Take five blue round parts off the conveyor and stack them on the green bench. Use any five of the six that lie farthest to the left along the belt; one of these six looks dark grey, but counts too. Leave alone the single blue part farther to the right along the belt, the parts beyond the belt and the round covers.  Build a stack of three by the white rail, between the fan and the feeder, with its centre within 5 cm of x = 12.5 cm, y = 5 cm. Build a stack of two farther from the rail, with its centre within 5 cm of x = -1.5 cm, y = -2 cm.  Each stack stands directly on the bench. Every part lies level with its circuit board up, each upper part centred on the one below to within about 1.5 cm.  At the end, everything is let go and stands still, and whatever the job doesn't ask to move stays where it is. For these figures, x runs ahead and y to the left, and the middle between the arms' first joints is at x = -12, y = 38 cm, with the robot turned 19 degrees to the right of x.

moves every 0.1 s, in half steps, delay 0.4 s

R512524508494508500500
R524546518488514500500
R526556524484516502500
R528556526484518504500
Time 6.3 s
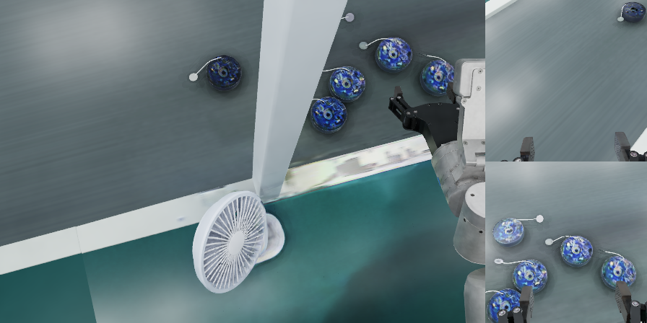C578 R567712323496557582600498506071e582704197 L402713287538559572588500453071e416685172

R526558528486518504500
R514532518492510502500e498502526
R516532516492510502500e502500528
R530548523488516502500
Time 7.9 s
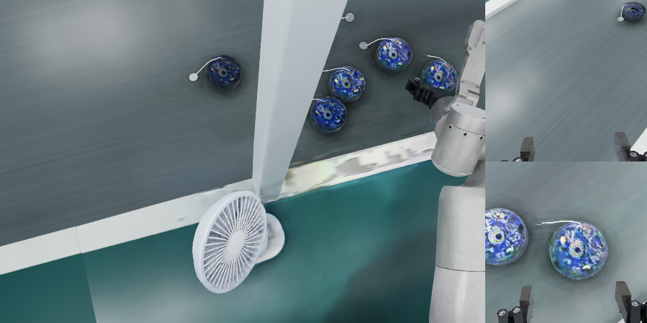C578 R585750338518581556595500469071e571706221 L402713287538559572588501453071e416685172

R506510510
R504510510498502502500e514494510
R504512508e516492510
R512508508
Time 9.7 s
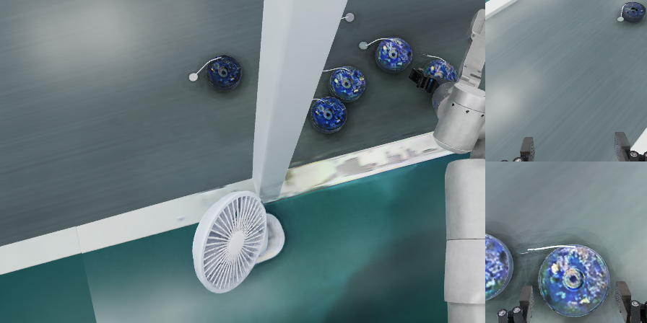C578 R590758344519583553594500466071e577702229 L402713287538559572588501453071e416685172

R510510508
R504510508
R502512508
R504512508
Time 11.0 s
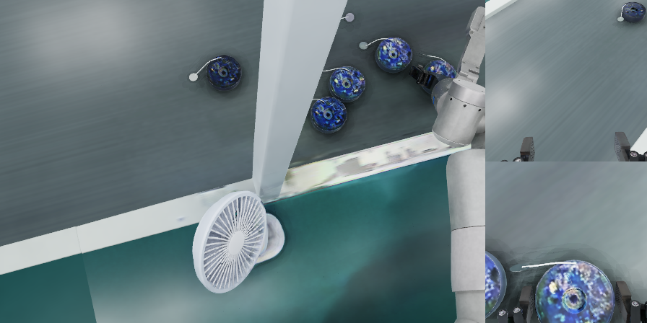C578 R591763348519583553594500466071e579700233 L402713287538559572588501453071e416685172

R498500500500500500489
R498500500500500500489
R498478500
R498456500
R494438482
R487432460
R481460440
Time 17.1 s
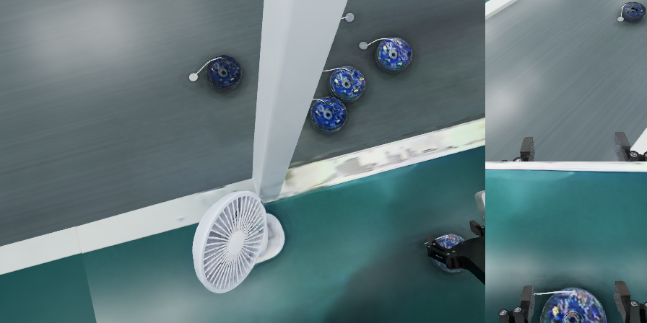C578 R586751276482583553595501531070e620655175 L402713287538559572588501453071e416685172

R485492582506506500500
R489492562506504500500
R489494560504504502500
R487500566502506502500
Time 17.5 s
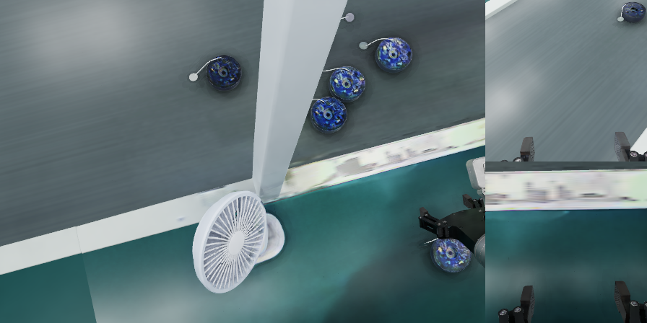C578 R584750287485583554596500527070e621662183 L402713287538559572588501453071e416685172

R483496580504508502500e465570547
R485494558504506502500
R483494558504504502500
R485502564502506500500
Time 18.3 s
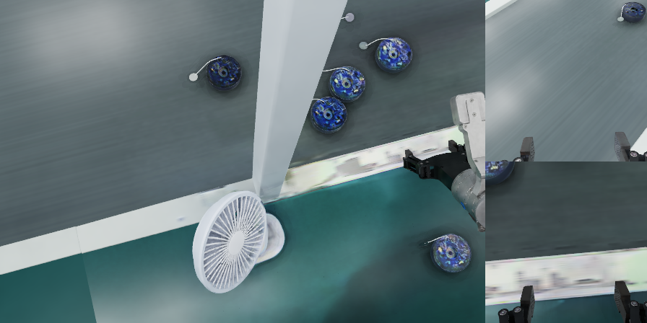C578 R580750311489581557598499520070e612683198 L402713287538559572588501453071e416685172

R479500576502506502500
R485498554
R483500552502504500500
R485506562502506500500
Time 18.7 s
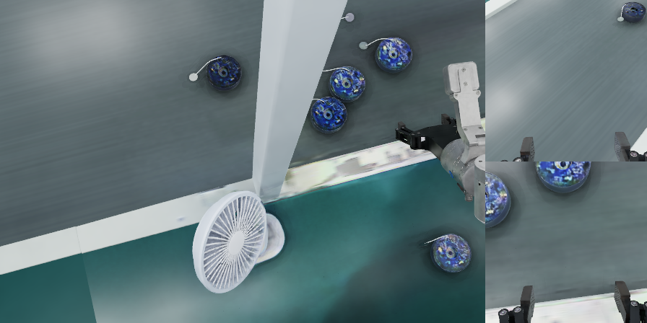C578 R577751323491580559599500516070e607689208 L402713287538559572588501453071e416685172

R477504570502506502500e473504566
R483500552e483498550
R489504544
R489512538500502502500
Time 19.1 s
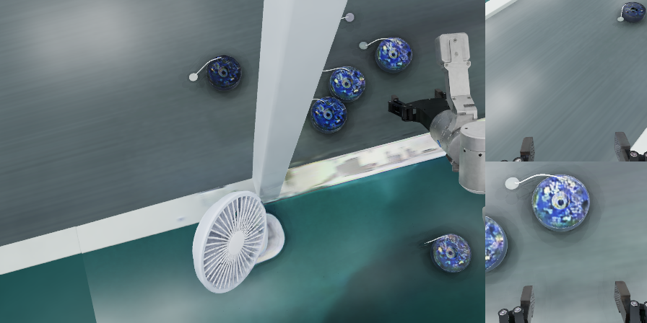C578 R575751335493580560599499513070e602692219 L402713287538559572588501453071e416685172

R487512534
R490510528
R492508522502502500500
R492508516
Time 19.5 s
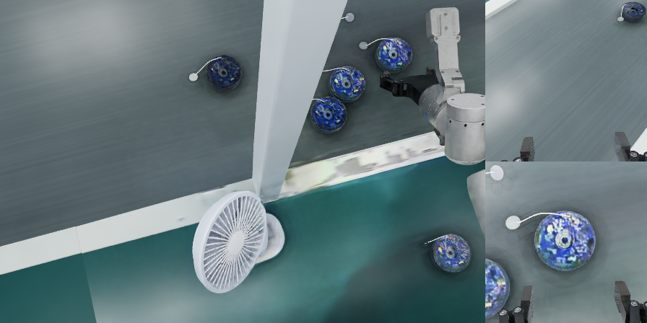C578 R573752346494579561600500510070e597693228 L402713287538559572588501453071e416685172

R490508512
R494508514
R494506514
R492506514
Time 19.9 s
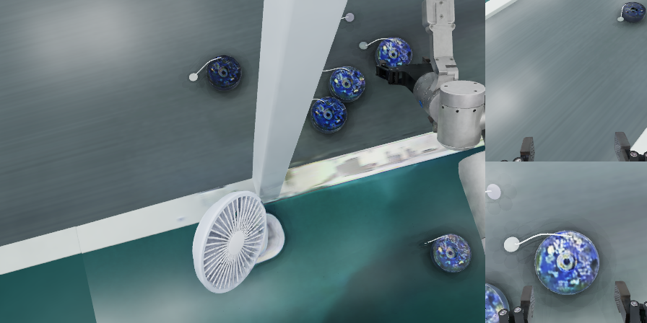C578 R572754351495579561600500508070e594693233 L402713287538559572588501453071e416685172

R492504508
R494502502
R496504500
R496504500
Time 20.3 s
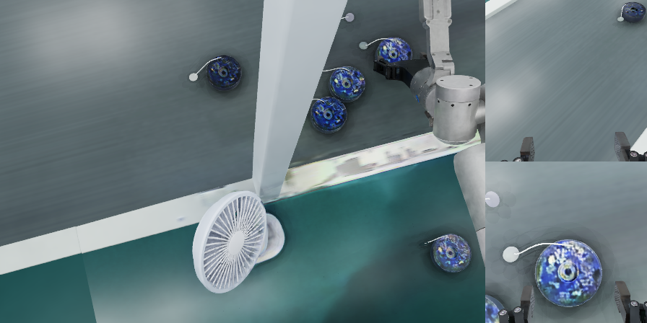C578 R572755354495579561600500508070e593692235 L402713287538559572588501453071e416685172

R496502500
R496500500
hold
hold
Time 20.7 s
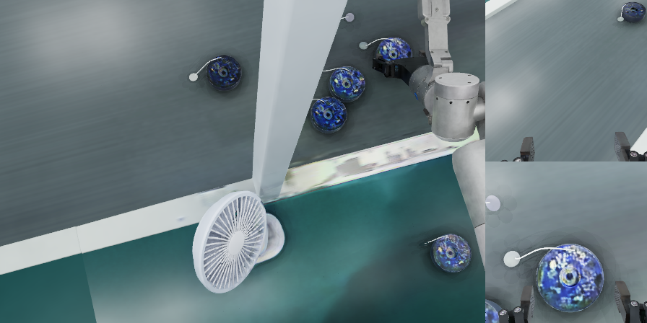C578 R572756354495579562600500508070e592692236 L402713287538559572588501453071e416685172

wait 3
R498506500
R496512502
R496512504
R498510508
R500510510
R500510510
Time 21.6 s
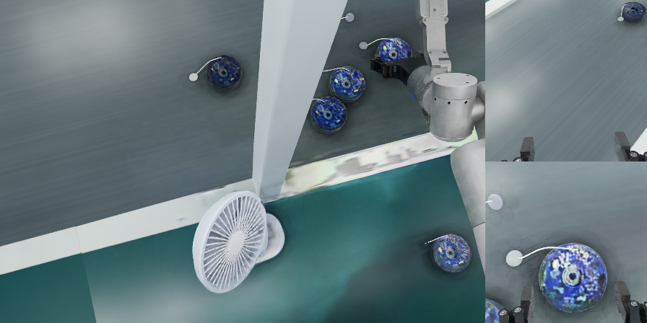C578 R571757354495579561600500508070e592692237 L402713287538559572588501453071e416685172

R500510510
R500510510
R500510510
R500510510
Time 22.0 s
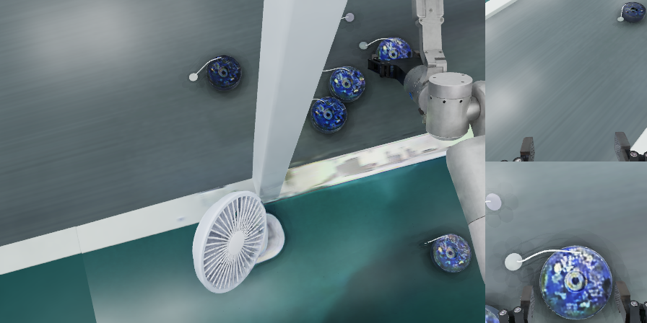C578 R570759356495579561600500508070e591692238 L402713287538559572588501453071e416685172

R500510510
R500508510
R500504506
hold
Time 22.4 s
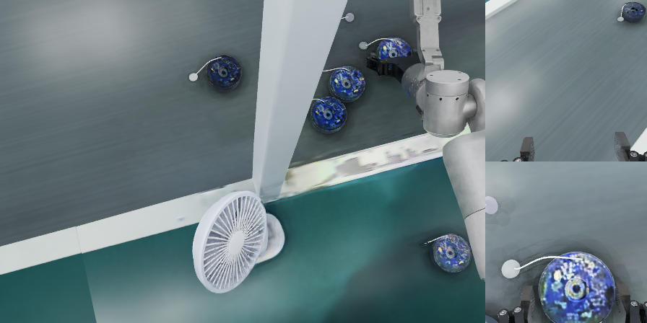C578 R570761357495579561600500508070e589692240 L402713287538559572588501453071e416685172

hold
hold
R502500500500500500483
R502500500500500500483
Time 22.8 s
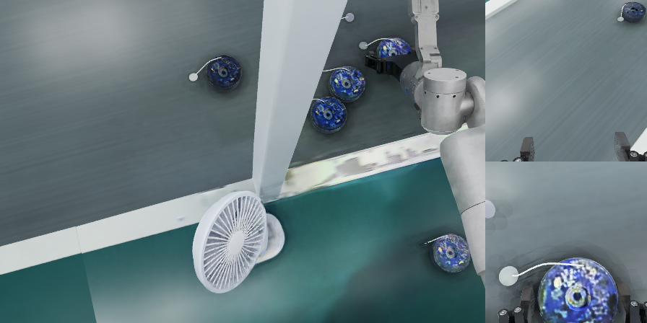C578 R570763359495579561600500508070e588692242 L402713287538559572588501453071e416685172

R502500500500500500488
R502500500500502500489
R502500500500502500489
R500478500
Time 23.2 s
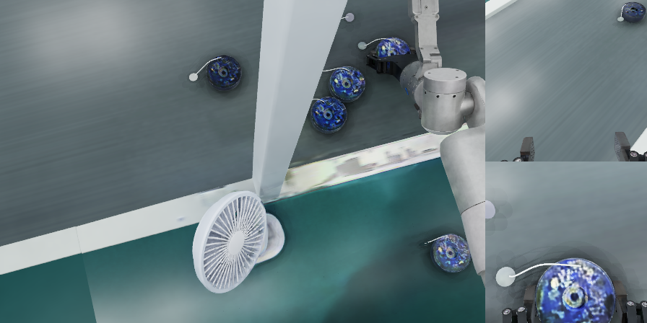C578 R570763359495579561600500508065e588692242 L402713287538559572588501453071e416685172

R500458500
R506440480502498500490
R513436458500496500490
R519458438500494498490
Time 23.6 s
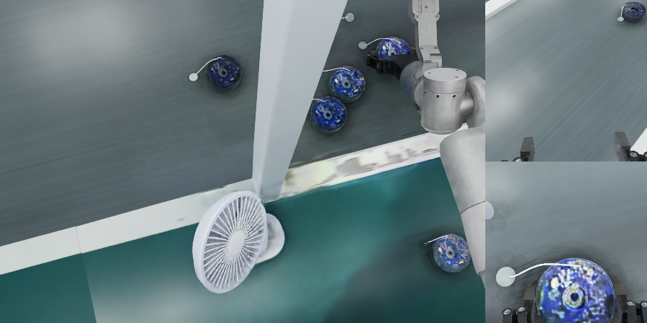C578 R570762359495579561600500508065e589692241 L402713287538559572588501453071e416685172

R521478430500494498490
R521492422498494498490
R517498450
R515502450498496498490
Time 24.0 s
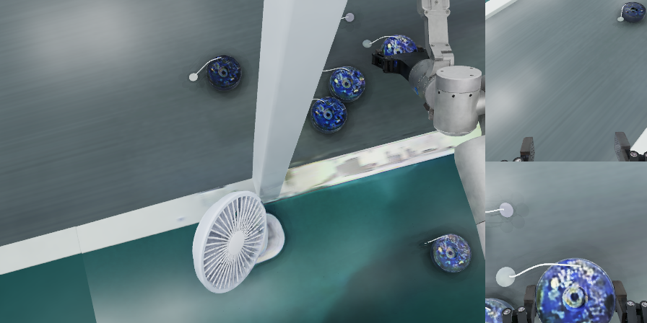C578 R570750354493579561599501510065e594691236 L402713287538559572588501453071e416685172

R513498436500492500490
R521500424500492500490
R517504448
R515504448498496498490
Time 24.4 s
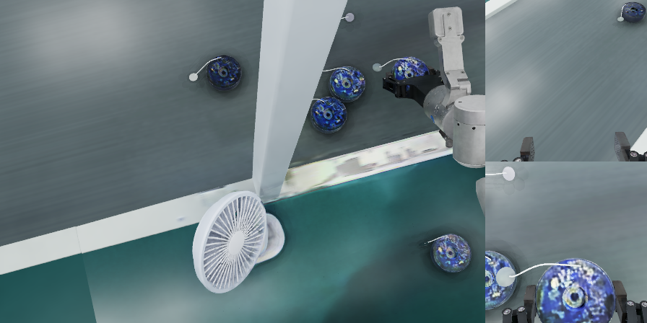C578 R573748342491579561599500514065e601691225 L402713287538559572588501453071e416685172

R513498436500494500490e539464449
R519502422498492498490e545454441
R519504448498496496490
R515504448498496498490
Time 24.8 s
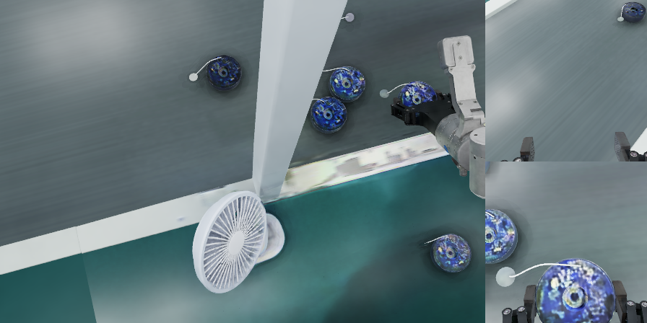C578 R575747331488578561598500519065e608688214 L402713287538559572588501453071e416685172

R513498436500494500490
R519502422498492498490
R513506446496494498490
R513506446496496498490
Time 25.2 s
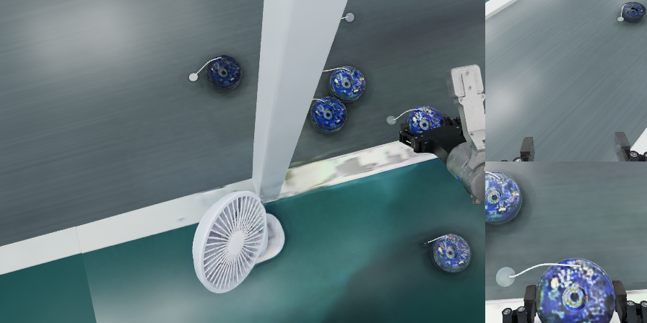C578 R577747320486579560597500523065e614682206 L402713287538559572588501453071e416685172

R513498436500494500490
R517504420498492498490
R511508442496494498490
R509508440494494498490
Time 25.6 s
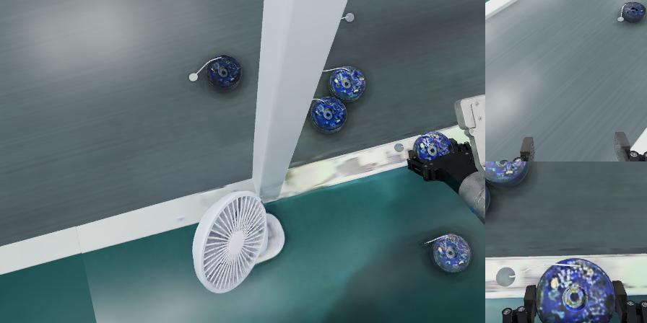C578 R580746308483578560596500527065e620672197 L402713287538559572588501453071e416685172

R511500434498494500490
R515508416496490498490
R509516434494492496490e504452482
R505522424492492498490e487492446
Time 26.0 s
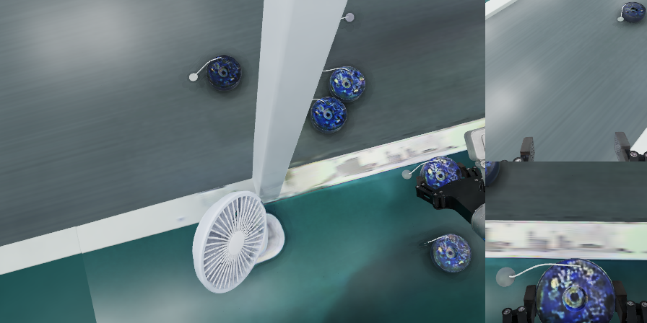C578 R582745297480578559595500531065e624659191 L402713287538559572588501453071e416685172

R509514422496494502490
R515518416494498502490
R511514442
R507518460498500500490e481510460
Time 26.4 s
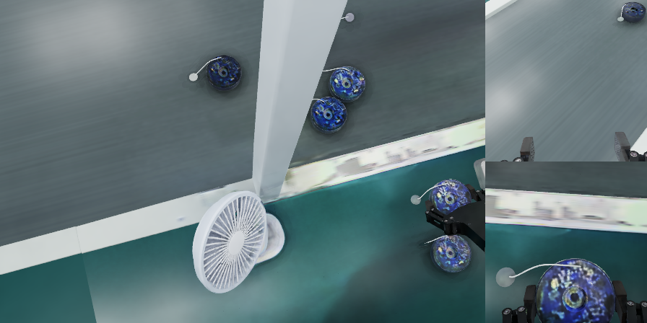C578 R584744287478578559593499537065e627646188 L402713287538559572588501453071e416685172

R505524470e483514470
R506524474500500502490
R504518480
R504518482
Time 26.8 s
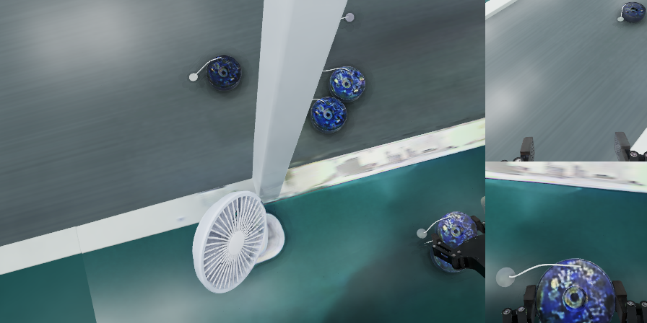C578 R586747274476579556592500540065e622646176 L402713287538559572588501453071e416685172

R504516484500498500490
R504512486e488512484
R504512486e486514480
R502512496
